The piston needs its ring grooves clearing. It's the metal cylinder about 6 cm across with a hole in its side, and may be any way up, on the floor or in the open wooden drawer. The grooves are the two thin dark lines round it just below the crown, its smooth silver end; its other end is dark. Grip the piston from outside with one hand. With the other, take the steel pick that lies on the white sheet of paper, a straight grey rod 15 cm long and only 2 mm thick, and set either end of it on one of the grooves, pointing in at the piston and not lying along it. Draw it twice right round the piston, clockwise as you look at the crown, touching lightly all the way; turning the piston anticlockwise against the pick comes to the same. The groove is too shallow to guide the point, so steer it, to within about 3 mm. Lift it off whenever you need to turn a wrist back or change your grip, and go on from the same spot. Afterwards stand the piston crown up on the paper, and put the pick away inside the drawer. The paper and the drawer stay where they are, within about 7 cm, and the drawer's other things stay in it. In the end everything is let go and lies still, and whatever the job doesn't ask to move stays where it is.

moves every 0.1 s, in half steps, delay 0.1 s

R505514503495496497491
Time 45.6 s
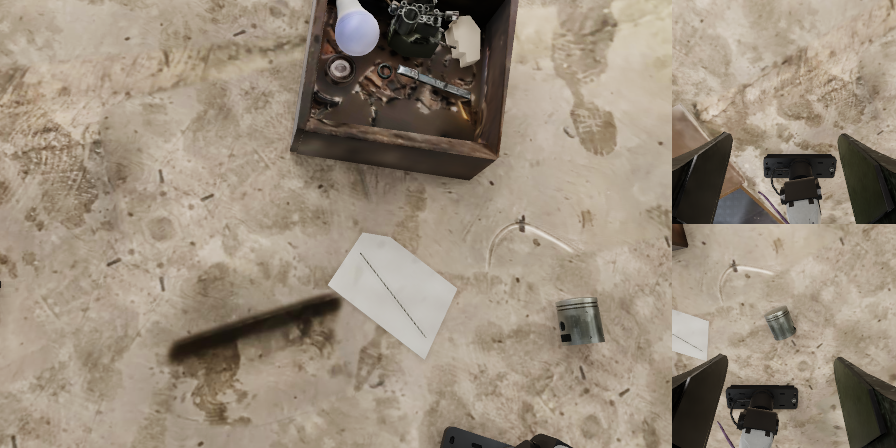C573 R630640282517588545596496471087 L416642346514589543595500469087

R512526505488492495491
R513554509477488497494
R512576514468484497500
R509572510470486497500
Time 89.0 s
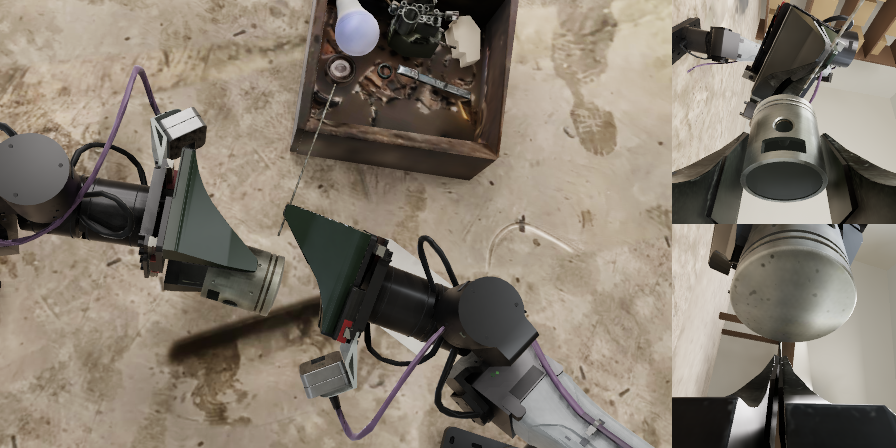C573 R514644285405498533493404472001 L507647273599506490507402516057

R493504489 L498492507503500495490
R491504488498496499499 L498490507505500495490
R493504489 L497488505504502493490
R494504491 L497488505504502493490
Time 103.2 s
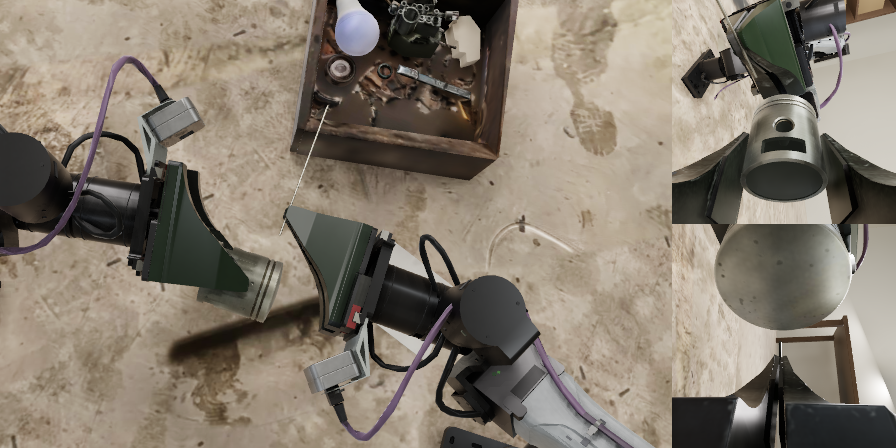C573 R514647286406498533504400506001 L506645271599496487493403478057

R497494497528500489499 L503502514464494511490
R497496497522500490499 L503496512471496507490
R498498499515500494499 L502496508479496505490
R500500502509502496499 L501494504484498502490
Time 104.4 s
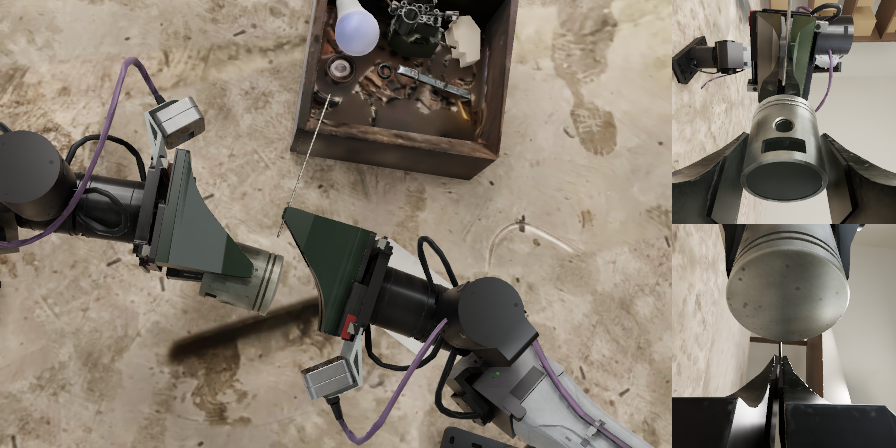C573 R514645285405498532499401490001 L506646273600500490500400497057

R500504502
R500504502 L500496498
R500504502 L500496498
R500504502
R500504502 L500496498
R500504502
hold
R497502497498498500499 L500494502
R494504493 L499490504503500495490
R491504490498496500499 L499488504503502495490
R491504490 L498486507505502495490
R494504491498496500499 L497486505504502493490
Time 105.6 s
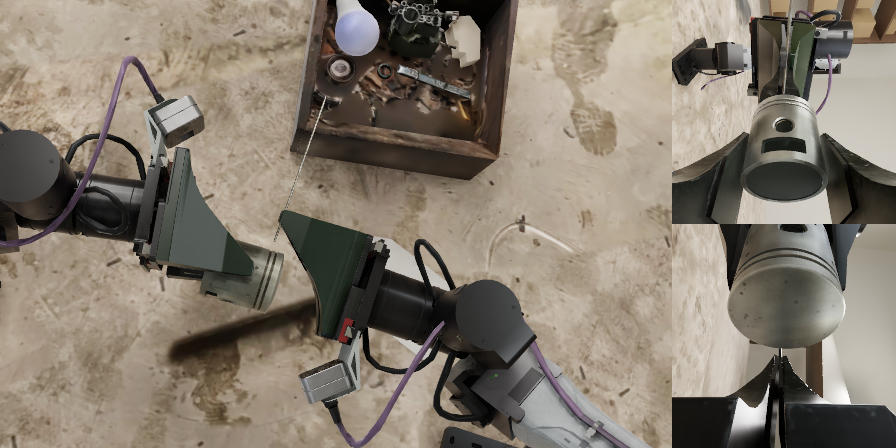C573 R513645284405498531499401490001 L506646274600500491500400497057

R497504495 L497484503504504493490
R497506497490498502499 L497482497514504490490
R497508497484498504499 L497482497521504487490
R497512497469498510499 L497478497535504483490
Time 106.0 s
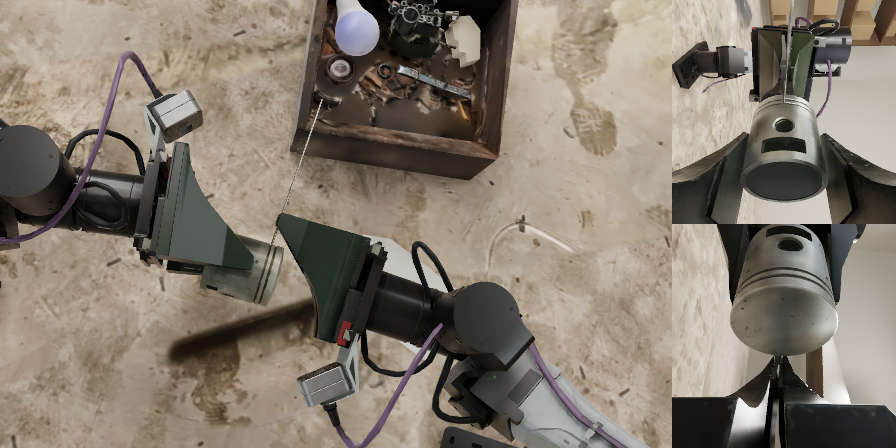C573 R513646283405498531499400491001 L506646275600500492500400496057

R497516497458496512499 L497474497546502478490
R497518497450496514499 L497470497555502474490
R497520497446496515499 L497468497561502471490
R497520495444496516499 L497466497563502470490
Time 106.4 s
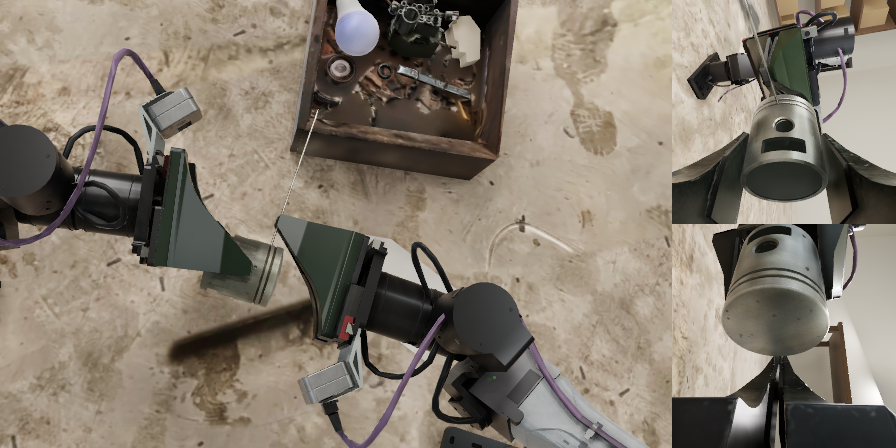C573 R512647283405498531503400505001 L506646275600498491497402481057

R496520493445496518499 L496466499565502470490
R496520491443496518499 L495470497565502472490
R496520491443496518499 L495470497565502472490
R495520489443496518499 L495470497565502472490
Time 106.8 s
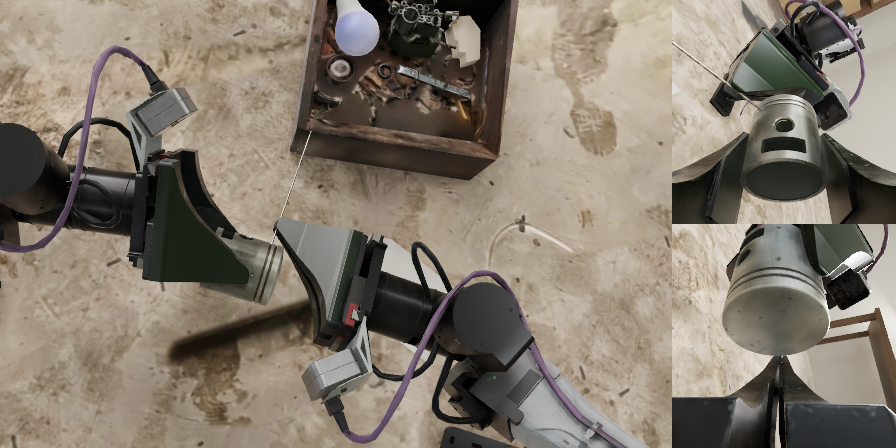C573 R512649283405499532512406532001 L506645275599492489488413453057

R495518487443496518499 L496470499565502470490
R494518485443496518499 L496468499565500470490
R494518485443496518499 L496470499565500470490
R494516483443494518499 L495474497563500472490
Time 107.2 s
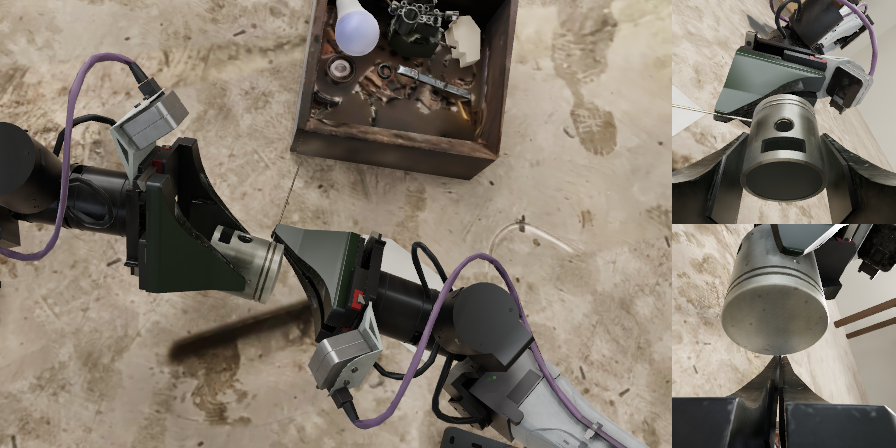C573 R512652282405499532519418554002 L506644275598487486481430431057

R494516483443494518499 L495476497564502474490
R493514481443494518499 L497478497564502474490
R493514481443494518499 L497478495564502474490
R493512481443494518499 L497478497563502472490
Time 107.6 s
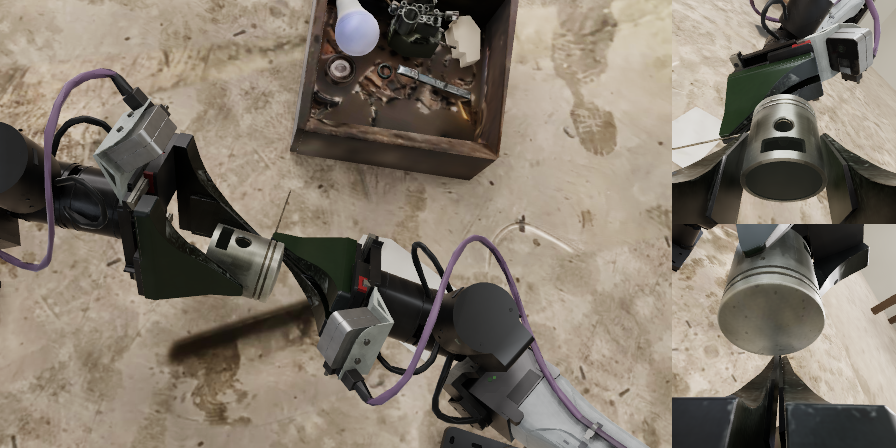C573 R512653281406499533526436573002 L506644274597483481475452416057

R493512479445494518499 L498478499563500472490
R493510479445494518499 L498482499564500474490
R492510477443494518499 L497488497563502478490
R492508477443494518499 L497494497563502480490
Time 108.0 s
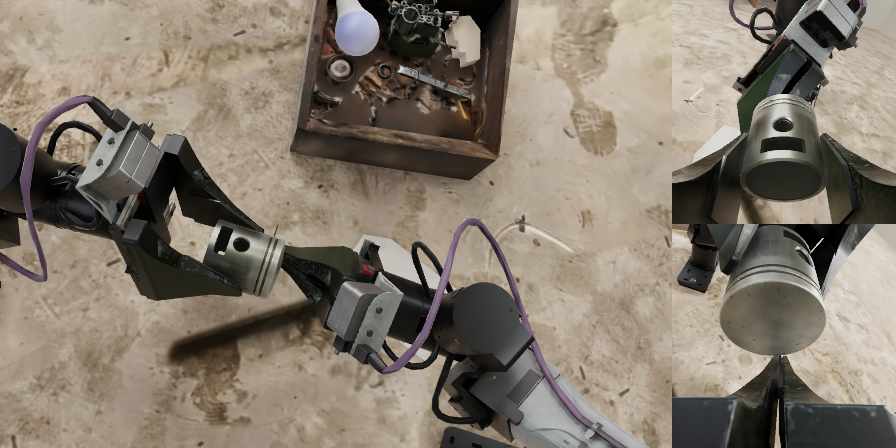C573 R511655279406500533530459586001 L506643274595481476472478406057

R492508477443494518499 L498496499561502481490
R492506475443494518499 L500498500561500481490
R491504473443492518499 L501502504562500483490
R491502473443492518499 L501502504559498481490
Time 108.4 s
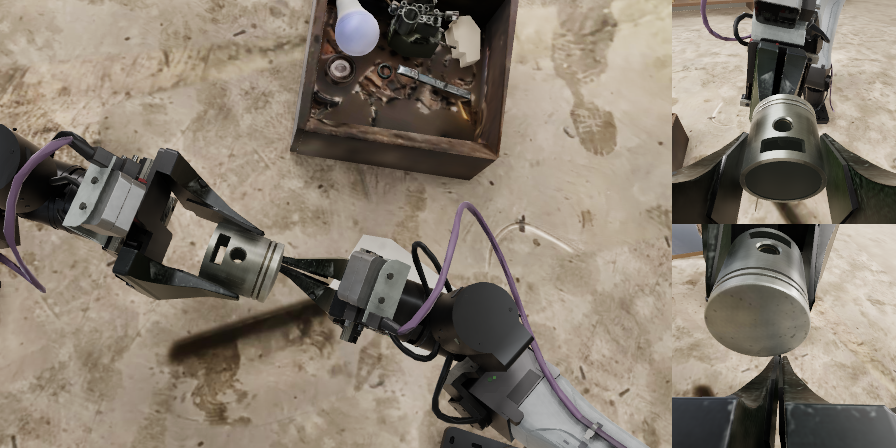C573 R511656277406501534534484593001 L505644273593481469469505405057

R491500471445492518499 L501502504560500483490
R491498471445490520499 L501504504560498483490
R491496471445490520499 L500506502560500483490
R490494469443490520499 L501506504558500484490
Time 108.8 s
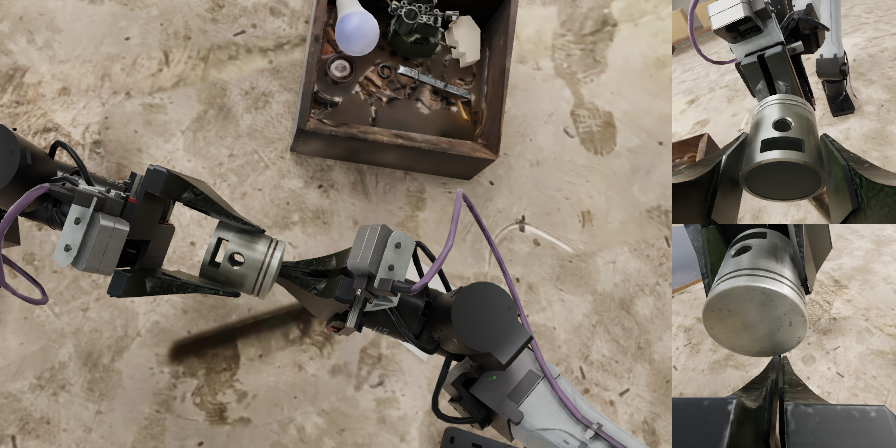C573 R510656275406502535535511593001 L505644274591481464470531410057

R490492469445490520499 L500508502556500486490
R491490471445490520499 L500512502556500486490
R491488471445490520499 L500512500556502486490
R491486473446490522499 L500514500555502489490
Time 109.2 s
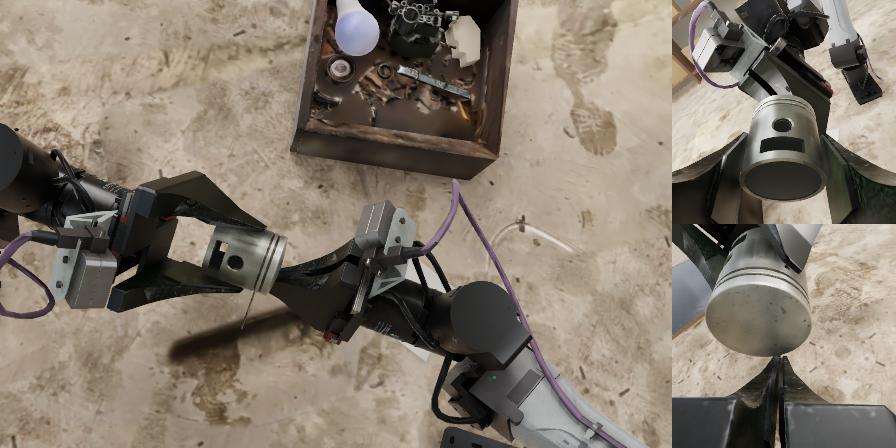C573 R509656273406503534533534588001 L506644274590483460474552419057

R492484475446492522499 L500516498555502489490
R494482475446492522499 L500518498555504489490
R494482477446492522499 L499518496553504489490
R494480477446492522499 L499520494553506489490
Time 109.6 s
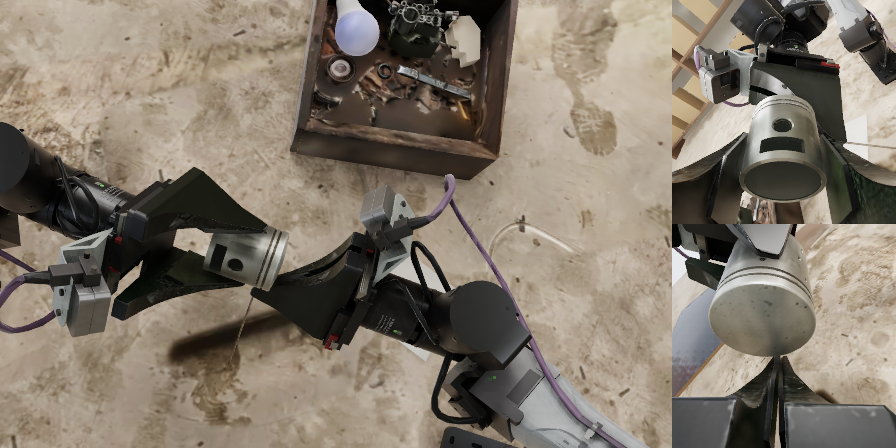C573 R509655271406503533528561574001 L506644275589486457480574435057

R495478479448492521499 L499522494551506491490
R495478479448492521499 L499522494551506491490
R495476481448492523499 L499524494551506491490
R495474481448492523499 L498524492551506491490
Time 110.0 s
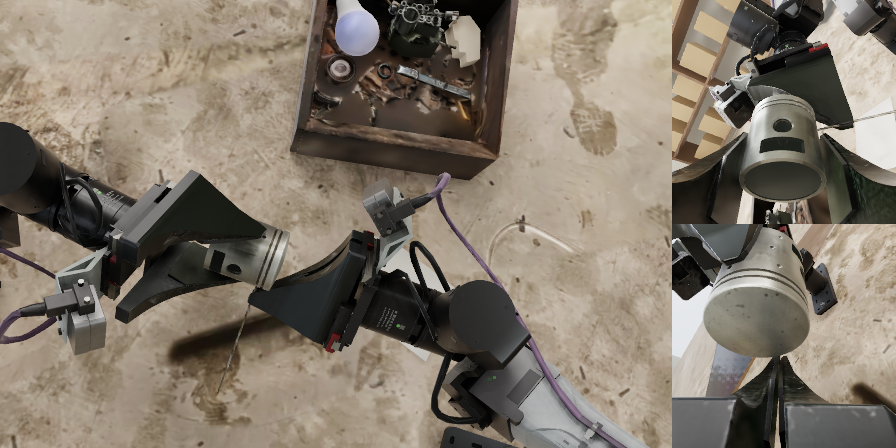C573 R508654269406504533524577559001 L506645275588489454485586452057

R496472483448494523499 L498524492551508491490
R496472484448494523499 L498526490550508492490
R497472486448494523499 L495528489550508494490
R499470488448494523499 L497526488550510492490
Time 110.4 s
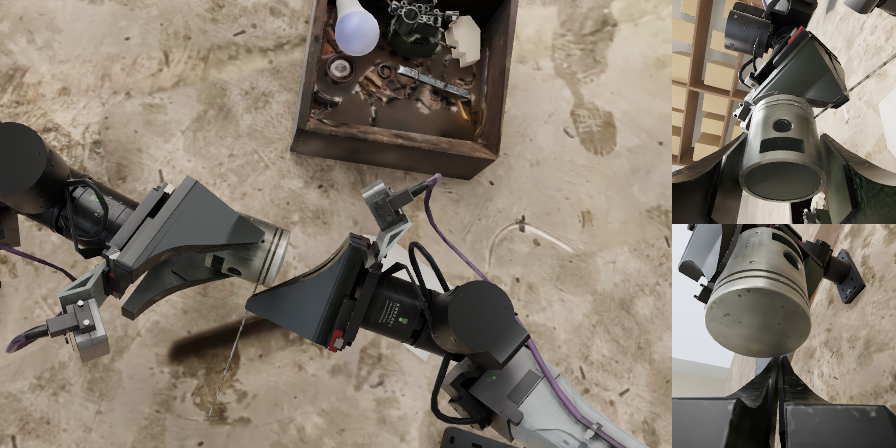C573 R507652267405504532516593534001 L506646275588494452493597475057

R500470490448494523499 L495526487550510492490
R500468492448494523499 L494526485550510492490
R501468494448496523499 L494526483550512492490
R501470496456496521499 L494524483542512494490
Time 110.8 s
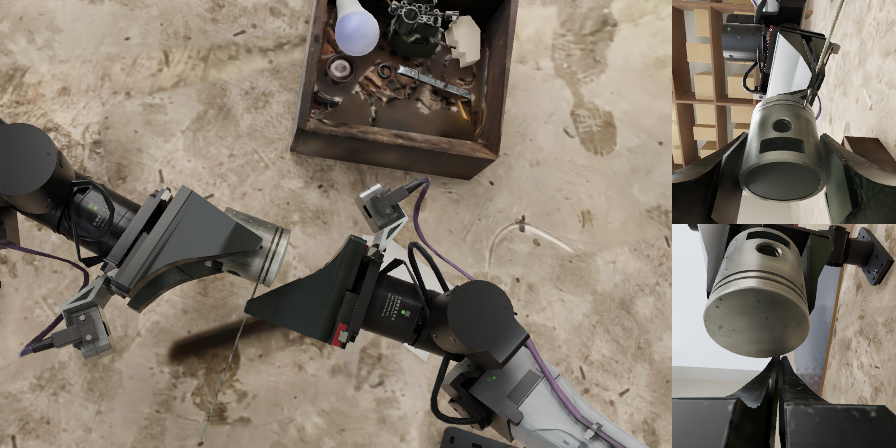C573 R507650266405505530508599510001 L506647276588499452499600497057

R501472498464496519499 L494522483536512495490
R499476496477496516499 L495520487525510500490
R499480494486496512499 L496518491515508502490
R496482491494496510499 L495514497509506504490
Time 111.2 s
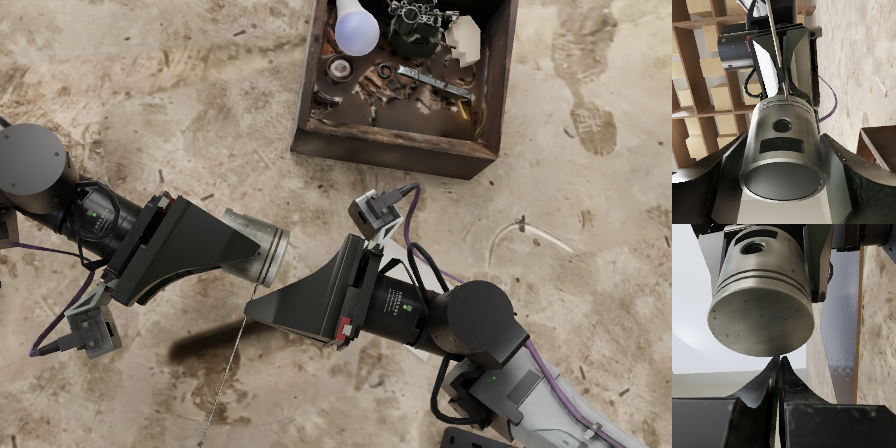C573 R507648266404504529503600493001 L506648276587503452503599511057

R495486487498496507499 L497510503507504502490
R494488485498494507499 L498504509504500501490
R494490485499494504499 L499502511
R495490487499496504499 L499500511504498499490
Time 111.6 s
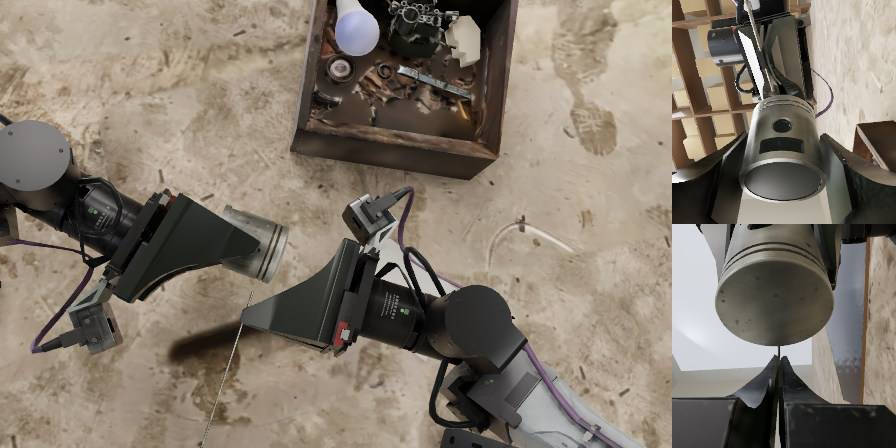C573 R506648264404503527501600491001 L506650277588505452501599513057

R495490489499496504499 L499500511
R498490492499496504499 L499500504
R500490498
R500490498
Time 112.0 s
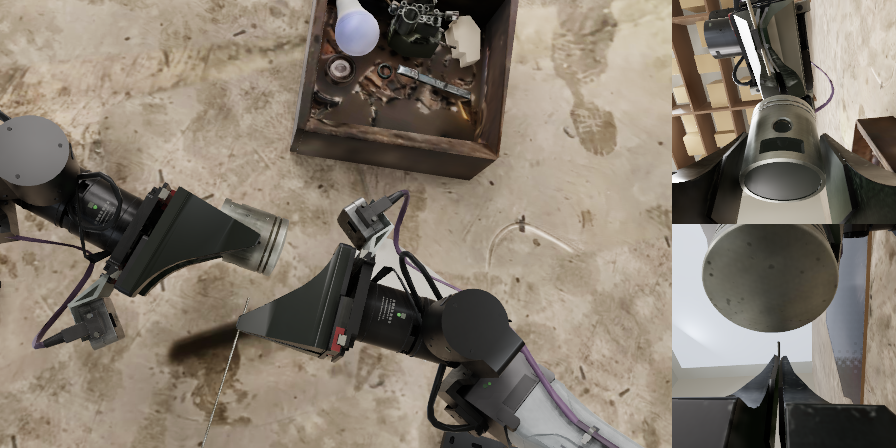C573 R505647262403503525501600490001 L506650278589505454501599513057

R500490498
R500490498
R500490498
R500492498
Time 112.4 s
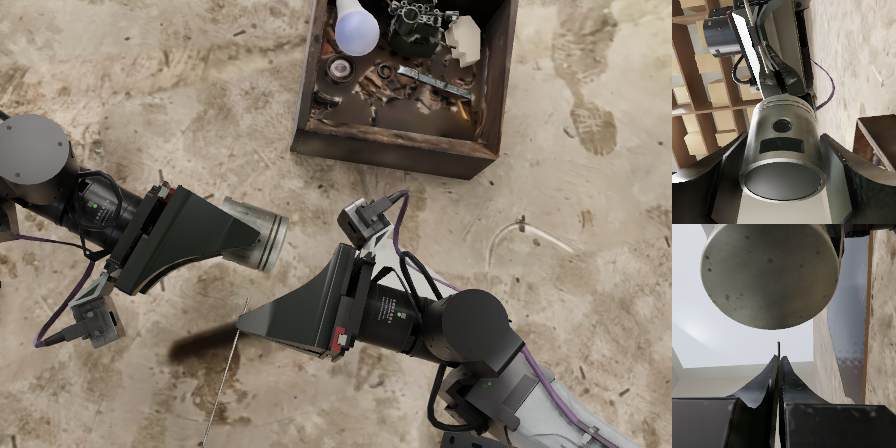C573 R505647262403503525500599490001 L506650279589505454501599514057

R500494500 L499500496
hold
hold
hold
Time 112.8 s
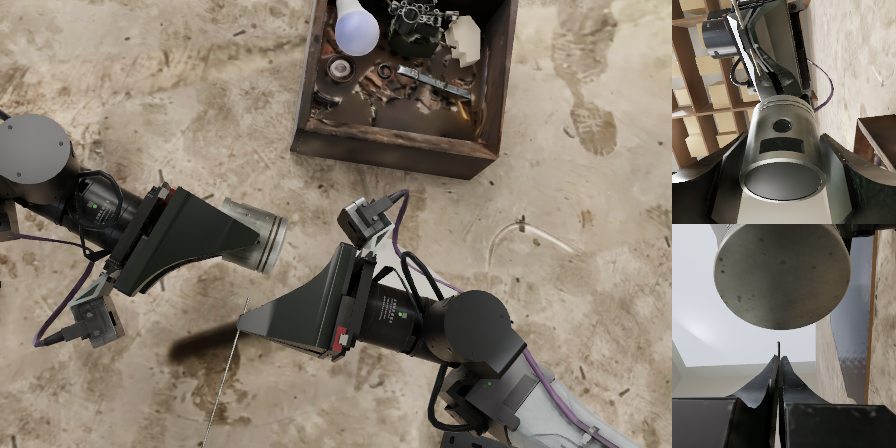C573 R505646262403502525499599490001 L506650279588506454501599515057

hold
hold
hold
hold
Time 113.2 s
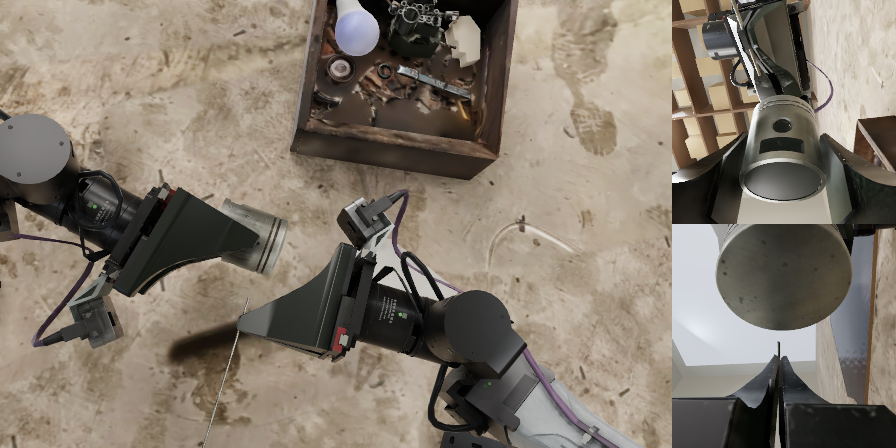C573 R505646262403502525499599490001 L506650278588506453501599515057

hold
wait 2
R511510487501494496499
R524520473504486491499
R546530478515482484499
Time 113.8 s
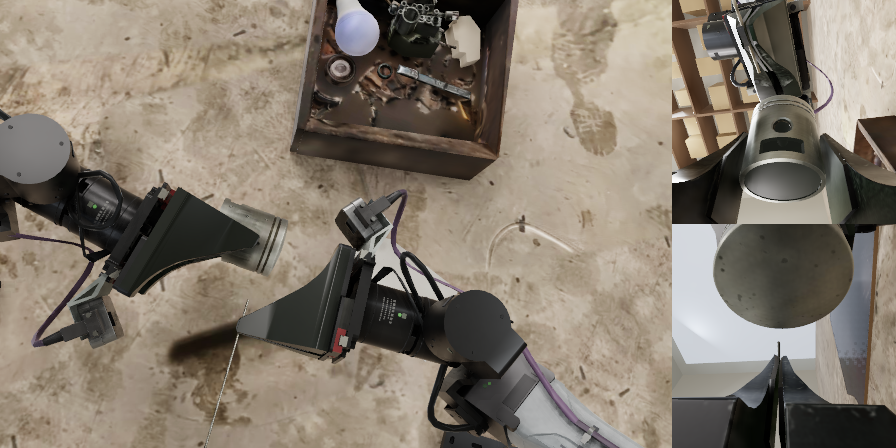C573 R505646261403502522499600490001 L506650278588506453501599515057

R567540488523482478499
R573546513530486472499
R567552529533486467499
R545548524526488471499
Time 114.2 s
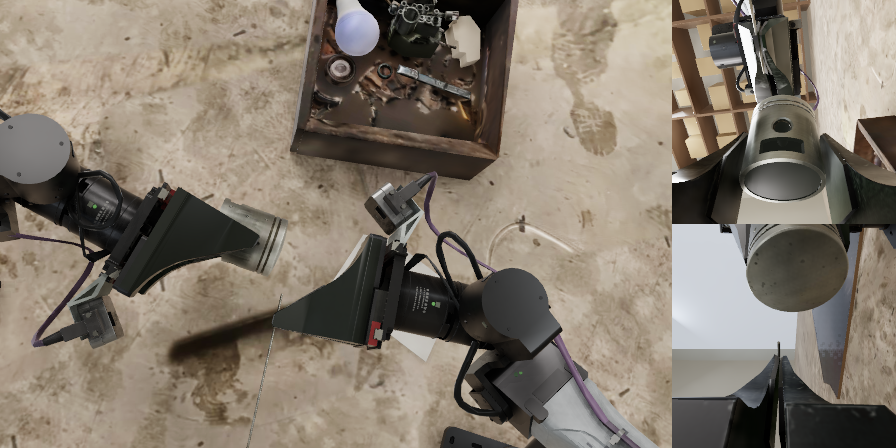C573 R514647264402506519506600503002 L506650278588506453501599515057

R541536531528486472499
R541540541528486471499
R539540540522490474499
R543540541524490471499
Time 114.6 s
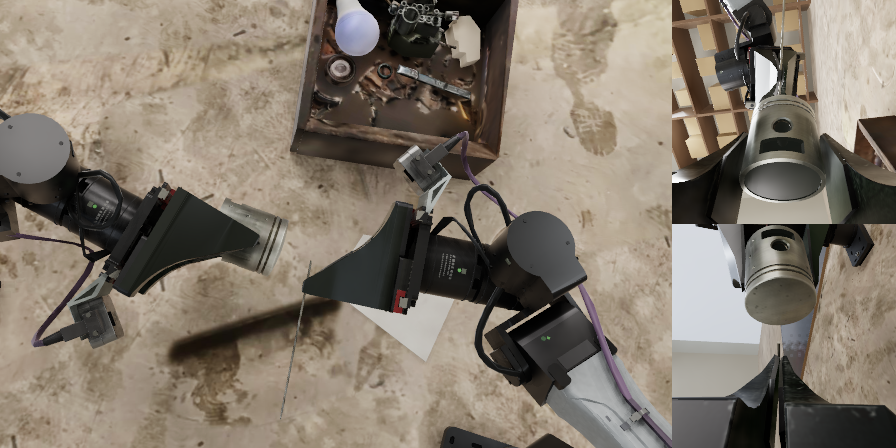C573 R521649273402513518517597520001 L506650278588506453501599515057

R545542540526488471499
R540536536520490474499
R544538538522490474499
R546540538524488471499
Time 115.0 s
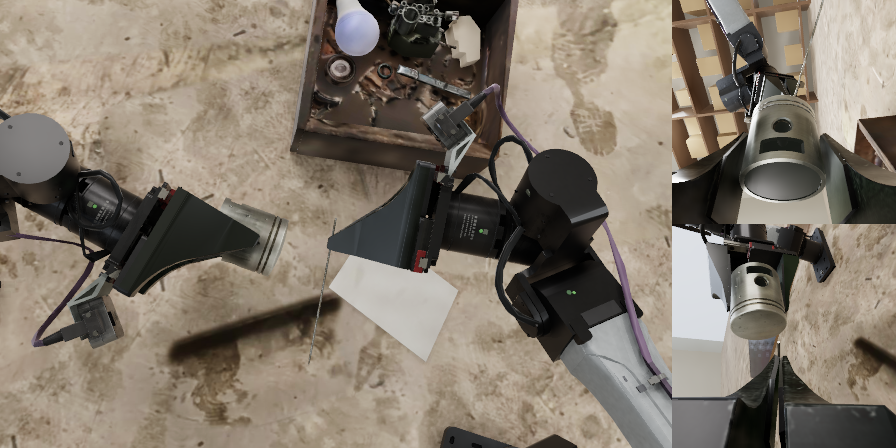C573 R527650283404520519526590535001 L506650278588506453501599515057

R541536533519490475499
R544536537520490474499
R546538536522488472499
R540532529517490475499
